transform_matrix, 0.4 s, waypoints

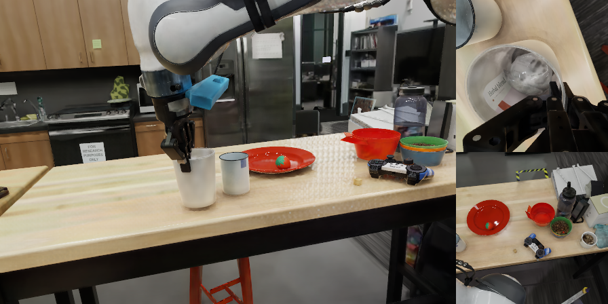R 587 327 112, 10 -16 -98, -64 75 -19, 8. Camera 3 605 314, 80 -53 -27, -57 -82 -7
matrix: -0.764 -0.637 0.101 0.587 -0.644 0.748 -0.162 0.327 0.028 -0.188 -0.982 0.112; gripper: 0.008

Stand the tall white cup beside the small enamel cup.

matrix: -0.764 -0.635 0.114 0.590 -0.645 0.751 -0.143 0.332 0.005 -0.183 -0.983 0.104; gripper: 0.027
